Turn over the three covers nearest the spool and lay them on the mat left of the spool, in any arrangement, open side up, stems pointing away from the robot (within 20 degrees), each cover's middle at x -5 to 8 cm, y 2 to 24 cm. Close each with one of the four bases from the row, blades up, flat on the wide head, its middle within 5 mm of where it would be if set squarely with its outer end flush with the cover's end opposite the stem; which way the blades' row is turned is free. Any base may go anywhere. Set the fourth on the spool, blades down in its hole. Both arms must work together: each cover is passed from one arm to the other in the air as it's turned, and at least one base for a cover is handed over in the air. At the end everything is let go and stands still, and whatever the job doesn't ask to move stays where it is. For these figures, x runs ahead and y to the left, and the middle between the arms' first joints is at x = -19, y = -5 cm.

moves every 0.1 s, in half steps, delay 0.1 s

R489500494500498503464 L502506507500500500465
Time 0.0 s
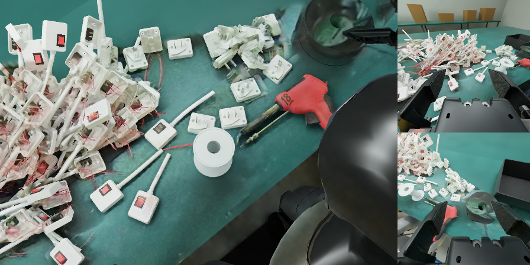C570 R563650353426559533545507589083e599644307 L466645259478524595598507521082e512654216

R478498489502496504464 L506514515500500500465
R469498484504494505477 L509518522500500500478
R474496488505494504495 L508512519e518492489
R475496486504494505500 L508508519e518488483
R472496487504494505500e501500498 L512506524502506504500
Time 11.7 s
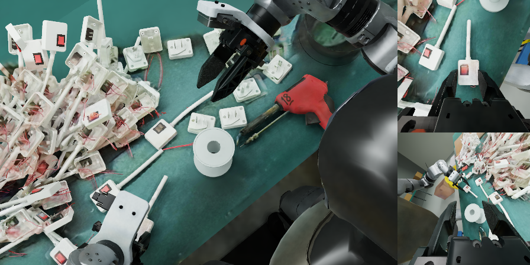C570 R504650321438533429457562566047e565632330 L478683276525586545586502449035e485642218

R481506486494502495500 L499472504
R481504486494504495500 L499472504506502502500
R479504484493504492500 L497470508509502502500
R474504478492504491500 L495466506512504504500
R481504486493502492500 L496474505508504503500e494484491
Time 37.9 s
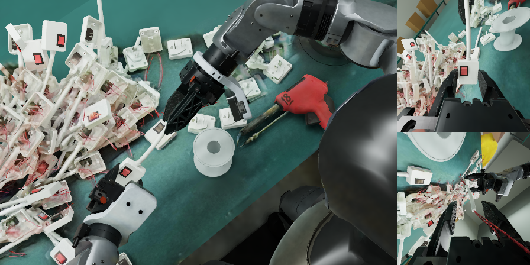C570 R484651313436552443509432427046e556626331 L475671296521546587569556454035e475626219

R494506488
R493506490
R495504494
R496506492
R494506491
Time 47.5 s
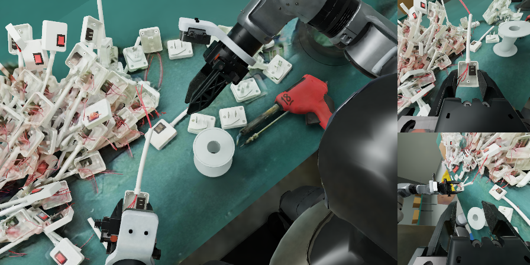C570 R499655318435541437487576563046e560631330 L478673286498548588595530486034e478617214

R516488509490504500500 L504506488493478490490
R522486517490506500500 L505508484491476488490
R524488515488506499500 L507510480488472486504
R524486518487508500500 L508512479488470486500
R519486514487508500500e525484506 L509510482488476489490
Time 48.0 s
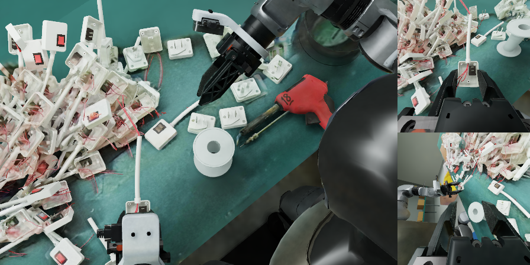C570 R504654320433539437490580560046e564629332 L479674283486554583598521502034e479615213

R519486514487508500500e525484506 L510512480488474486490
R519488514486508499500 L510516477486472485504
R513488510489506502500 L510514480490476487500
R512490511490508500500 L509516482488478489490
R513492510488506499500 L510518480488478486490
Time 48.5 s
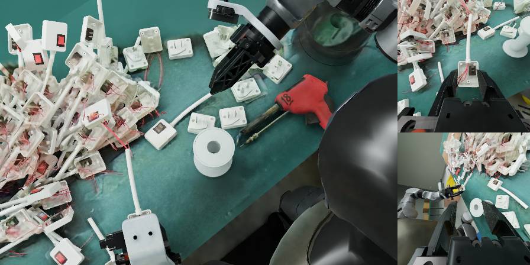C570 R508653323431536437493584555046e569627332 L480676280476563574597513520034e479614213

R512490511490508500500 L512518481488476486504
R509490512492506501500 L510512487493484490500
R507490508492506501500e513486502 L510514490494488491490
R506490509492506501500e512484504 L507516490495490494490
R506492509492506501500 L508516493495490494504
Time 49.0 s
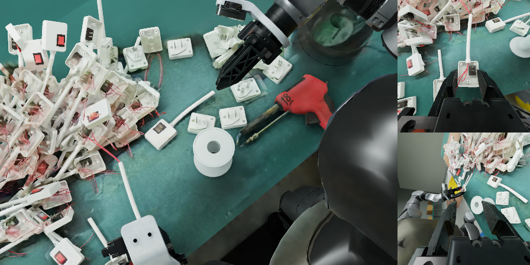C570 R511652324429534438497586551046e571626332 L481679277471569566594508533034e479616212

R504492505492504501500 L508516493495490494500
R502490507495504504500 L508512496496494495490
R502490507496504502500 L508510496
R502492507494504501500 L507510498498500499504
R502492507494504501500 L504512498
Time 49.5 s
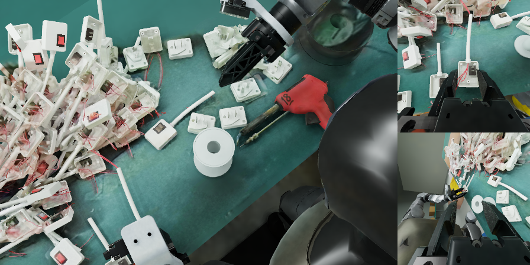C570 R511652324428532438498588548046e572625333 L481681277470572562592505538034e480619212

R502492507494506501500 L501514498499500502490
R504492505494504501500 L500514497
R502492507496504502500 L501514498500502503504
R502492507496504502500 L500514497
R502492507496504502500 L500514497500502503490
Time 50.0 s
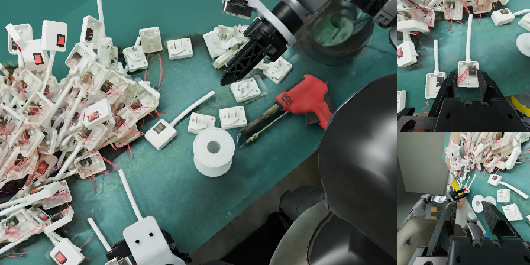C570 R512652324428531438499589546046e572625333 L482683277470573562592505539034e481622211

R502492507496504502500 L500510500
R501492506 L501510498499502502504
R500492507 L501512498
R499494504 L501512498499502502490
R500496503 L501510498
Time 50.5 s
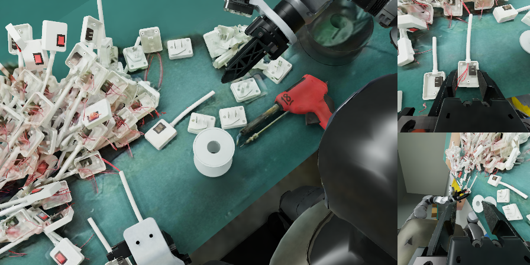C570 R512651325427530439499589545046e573625333 L481685277470573562592505539034e481624211

L501506498500502503504
hold
L500502500500502503490
hold
L500502500500502503504
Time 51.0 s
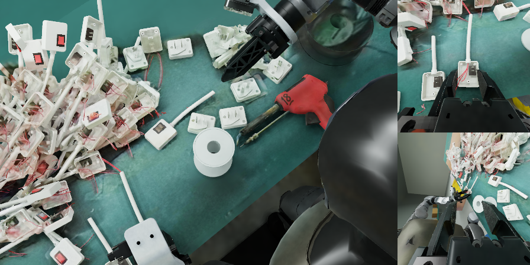C570 R512651325426530439499589545046e573625333 L481686277470573562592505539034e482625211

hold
L500500500500500500490
hold
L501500498500500500504
L500500500500500500514
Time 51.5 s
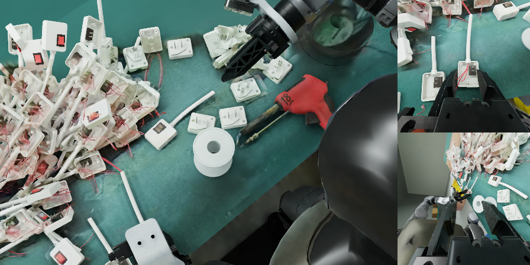C570 R512651325426530439499589545046e573625333 L481686277470572562592506538034e482624211

L500498500500500500514
L500480500500500500510
L500460500
L499446524498512499500
L496442549498526499500
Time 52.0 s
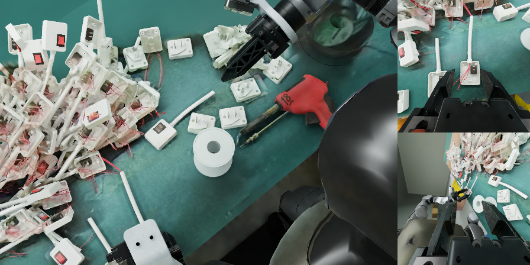C570 R512651325426530439499589545046e573625333 L481683276470573561593508536047e480621212

L496460552497528498500
L500480537495522496500
L500492530495518496500
L492496527494516498500
L492498524496514499500
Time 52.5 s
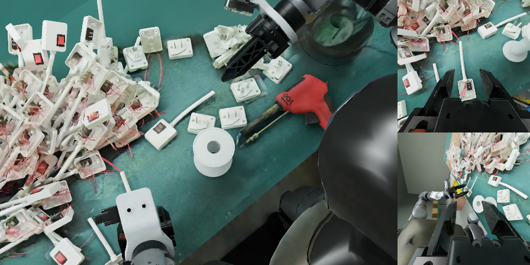C570 R512651325426530439499589545046e573625333 L480676285482574565598508519048e476617217

L493500522493514500500
L492500524493516500500
L492500527493518500500
L492502524493518500500
L493502520494514501500
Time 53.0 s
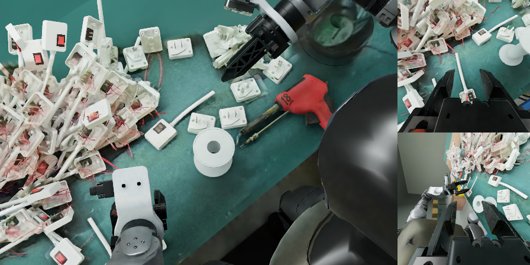C570 R512651325426530439499589545046e573625333 L480674291491575565600507505048e473621221

L492502521493514502500
L492500527495518504500
L493498532495520504500
L491500528495520504500
L491500518495512504500
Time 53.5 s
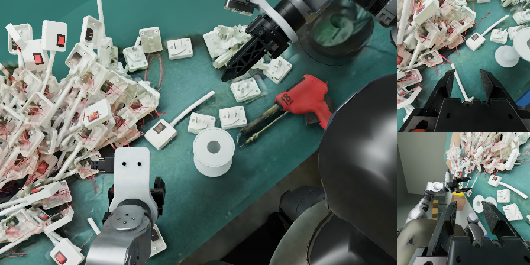C570 R512651325426530439499589545046e573625333 L480674297501577563599507490048e471624227

L493500520495514504500
L497496528496518502500
L498494533496522502500
L495498526495518504500
L497498528496522505500
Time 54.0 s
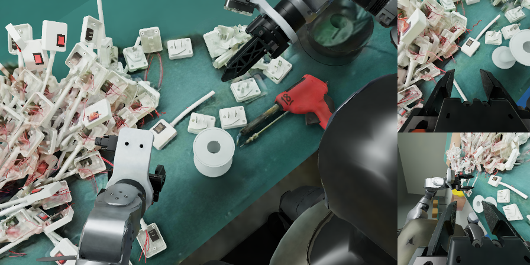C570 R512651325426530439499589545046e573625333 L481674302510580560597506475048e469626234

L500498530496524505500
L502498534496526505500
L499498524496518505500
L499498524496520505500
L501494528498524503500
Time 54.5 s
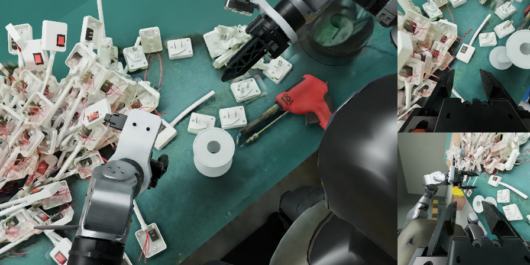C570 R512651325426530439499589545046e573625333 L483675306520582553591505458048e468627242

L504492535498528503500
L503494532498528503500
L501496528498526503500
L501494526498524503500
L498492523499520504500
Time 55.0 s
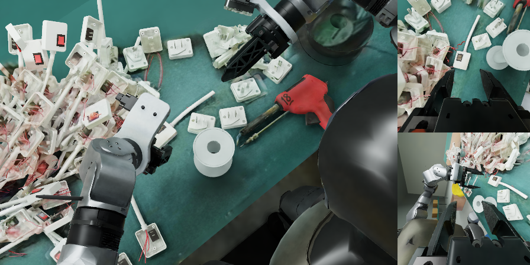C570 R512651325426530439499589545046e573625333 L485676310531584544580502440048e468626250

L499492524501520506500
L499490524502520504500
L501490526502520504500
L498488523500518503500
L497488520502512504500
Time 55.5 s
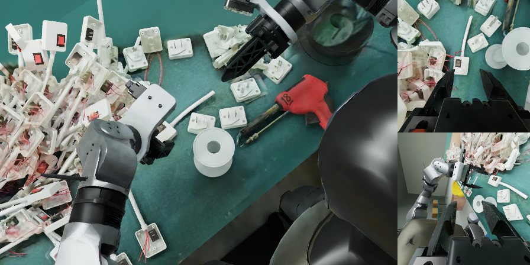C570 R512651325426530439499589545046e573625333 L487677312537586536569501428048e469625256

L494488521500508507500
L497488520497504510500
L498488523495504514500
L496490519492502514500
L494490518493502512500
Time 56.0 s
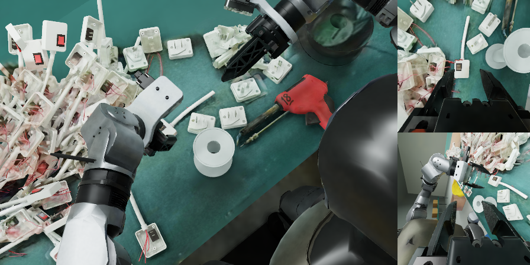C570 R512651325426530439499589545046e573625333 L487677314536589529564500423048e470624261

L492492517492500514500
L492494517490498517500
L494494518487498520500
L491492516491498516500
L489494512492498517500
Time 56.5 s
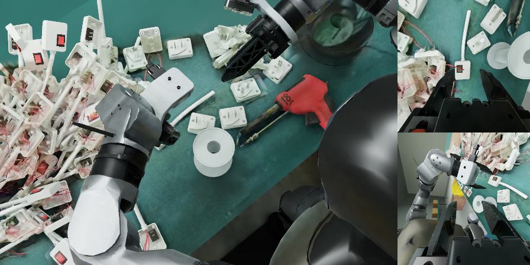C570 R512651325426530439499589545046e573625333 L488678315527594519562498422048e472623268

L487496510491498518500
L493494512494498515500
L490492513498498509500
L489488512504498505500
L492486514505500504500
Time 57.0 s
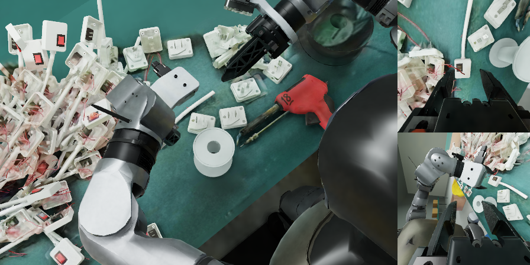C570 R512651325426530439499589545046e573625333 L488680315520597512563497422048e475622272

L494484515505500504500
L494484515505500504500
L496488512e502504501
L500494507e501506498
L498494506
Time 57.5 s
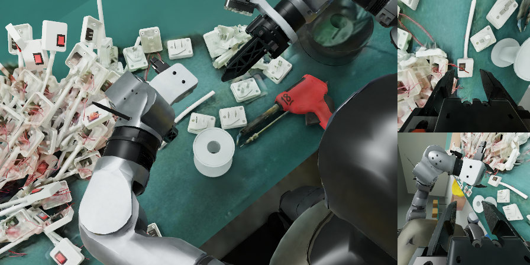C570 R512651325426530439499589545046e573625333 L487678316518597513563499422048e475622272

hold
hold
hold
hold
hold
hold
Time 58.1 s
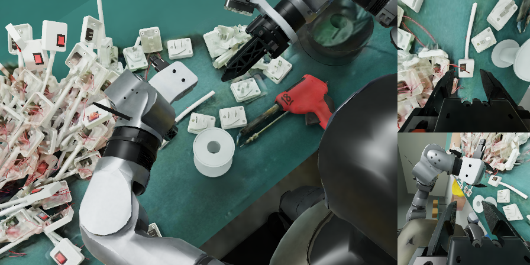C570 R512651325426530439499589545046e573625333 L487678317518597514563499422048e475622272

hold
hold
L502508501
L504514505
L504514505
L505514504
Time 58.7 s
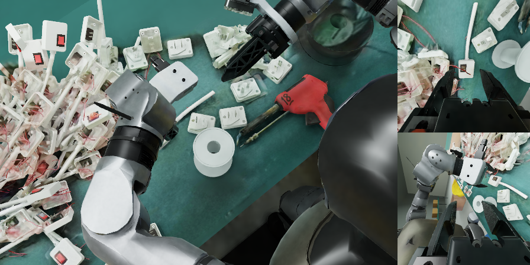C570 R512651325426530439499589545046e573625333 L487679317518597514563499422048e475623272

L502516501
L504518501
L502514501
L503514500
L503514500
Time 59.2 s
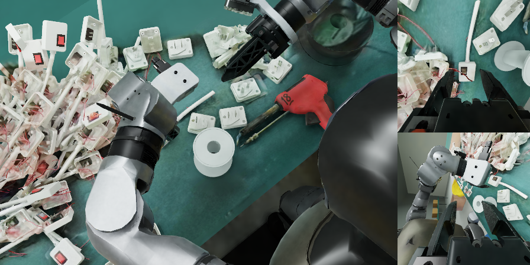C570 R512651325426530439499589545046e573625333 L487681318518597514563499422048e476624273

L503516500
L501516498
L501514498
L502514497
L502514497
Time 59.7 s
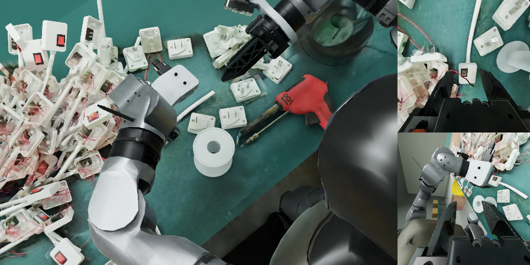C570 R512651325426530439499589545046e573625333 L487683318519597514563499423048e477625273

L502516497
L501514498
L501514498
L502516497
L502514497
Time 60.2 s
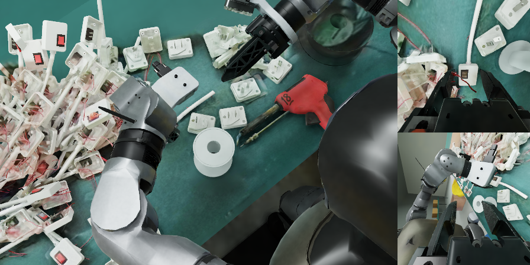C570 R512651325426530439499589545046e573625333 L487685318519597515563500423048e477626273

L502512497
L502508497
L502508497
L502506497
L502506497
L502504497
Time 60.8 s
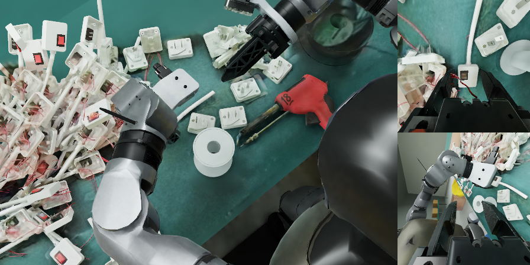C570 R512651325426530439499589545046e573625333 L487686318518597514563499422048e477627273

hold
hold
hold
hold
L500500500501500498481
L500500500501500498481
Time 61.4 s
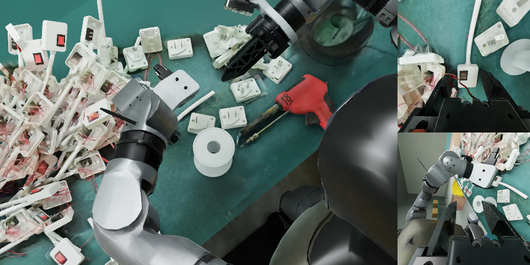C570 R512651325426530439499589545046e573625333 L487687317518597514563499422044e477627273

L500500500501500498488
L500500500501498498493
L500488500500498500493
L500476500500500500493
L502472501500500500504
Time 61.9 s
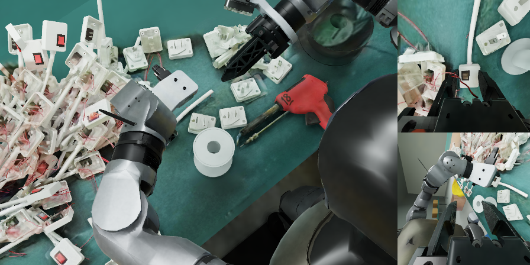C570 R512651325426530439499589545046e573625333 L487686317518597514564500423035e477627273

L506468502
L506466502501502498490
L504462501
R497502498 L504462498503502500504
R494504495 L503462492
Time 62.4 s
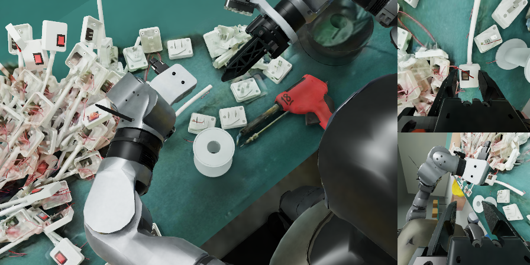C570 R512651325426530439499589545046e573625333 L486680317517597514563500423035e475624272

R490506493 L502462491
R489504492 L503464490504500498500
R489506492 L502466487506500499500
R490504490 L501468486507500500490
R490504490 L500468483509502502504
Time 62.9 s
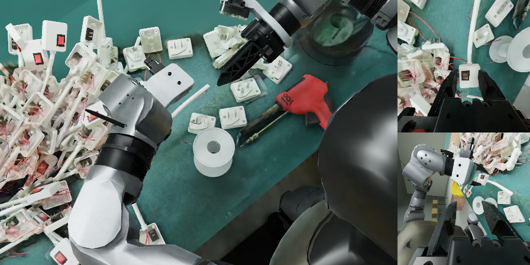C570 R510652324426530439499589545046e572626333 L485674314517597516564501423035e472620268

R490504490498500503500 L500468483509502502500
R490504490 L500470483509502502500
R490504490 L500474480509500502500
R490504490498500503500 L498476479509500502490
R490504490 L500478477509500502504
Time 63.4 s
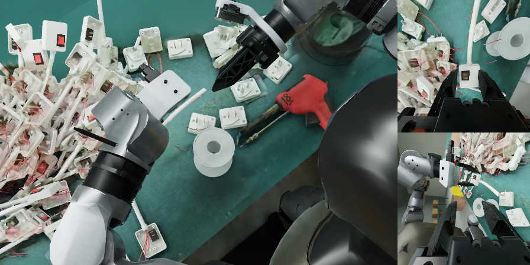C570 R509653322426529439499590544046e571628332 L483669309514597521565507424035e469618262

R487504490 L500480480510502503500
R486504489499500504500 L498480479510500503500
R490504490 L500482483509500502500
R490504490496500505500 L500482483512500501500
R487504488 L499482482513500502500
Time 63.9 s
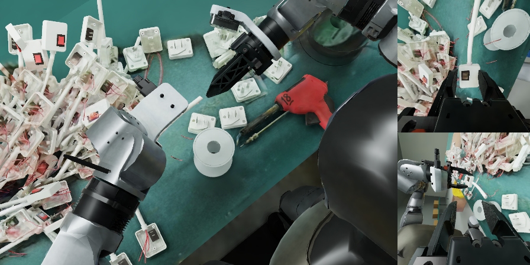C570 R506655321426527439498590544046e570630331 L482666304512596527565513425035e467616255

R484506485496498505500 L496480479514500505500
R486508489 L499480482514502505500
R486510489498500503500e487522490 L499484484512500504500
R487512488e488524489 L501486488512500504490
R486510489498502503500 L503486492510500503490
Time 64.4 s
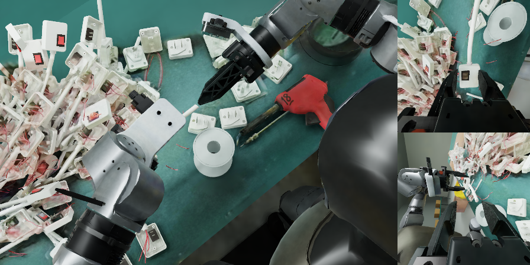C570 R503656317425523438494591541046e568632330 L481663299508593535565522427035e466616247

R488508493 L500488493509500502504
R486508489 L499492494507500500500
R484506488499500502500 L500494497
R485506486 L503496500
R487506488498500503500 L504498501
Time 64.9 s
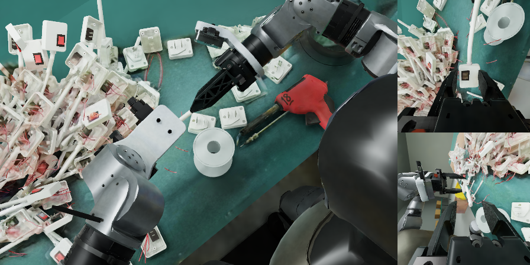C570 R500657315425522438493591540046e566635329 L480662298506592540565526429035e466615243

R490506490
R492508491
R491508488
R491508488500498500500
R494508491
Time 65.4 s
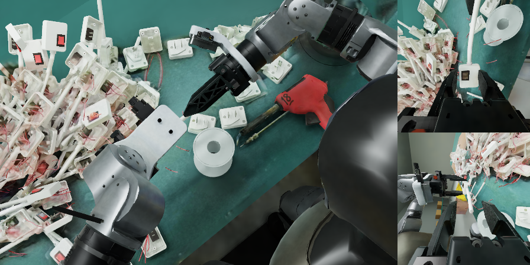C570 R498657314424520438492591540046e565636328 L481661298507591540565527429035e466616243

R494508491
R492506491
R491506488
R492506491e490512490
R492504491e490512490
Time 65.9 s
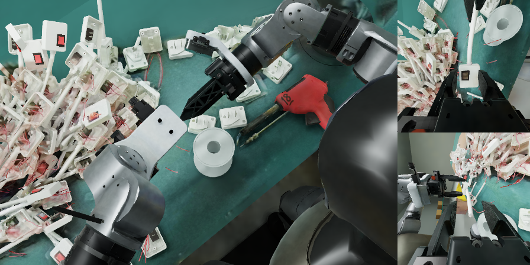C570 R496658312424520438492592539046e563637327 L481661298507591540565527429035e466616243

R493504492
R495508494
R496506492
R494506491
R493504492
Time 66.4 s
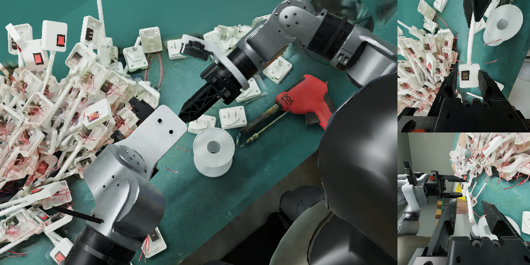C570 R495659311424520438492592539046e562639326 L481661298507591540565527429035e466616243

R493504492
R495504494
R496504495
R498502496
R498502496
